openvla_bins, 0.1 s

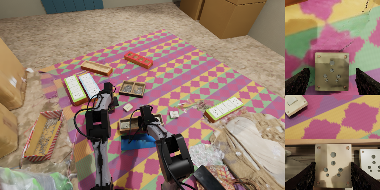R 16 163 921, -9 5 99, 99 -10 10, 51. L -238 77 1043, -13 30 94, 95 -24 20, 69. Camera 881, 0 -65 -76

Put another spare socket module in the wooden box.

128 130 130 127 128 128 128 128 129 129 127 128 128 189
